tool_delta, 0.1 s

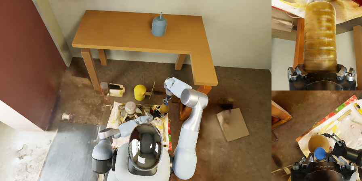R 290 1277 686, -1 100 0, -63 -1 -78, 30. L 303 1413 692, 79 25 56, -58 0 81, 79. Camera 1568, 1 84 54, 100 -1 0

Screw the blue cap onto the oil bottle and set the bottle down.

R501501509500500500470 L500500500500500500459
